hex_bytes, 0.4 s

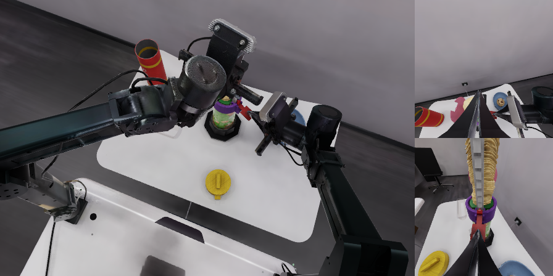R 116 691 283, -75 34 57, 60 -1 80, 0. L 63 482 315, 55 35 76, 81 -1 -58, 0. Camera 912, 0 95 30, 100 0 0

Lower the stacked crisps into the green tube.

80E8147FD7F38077F7FFF77A808835808801808FFF
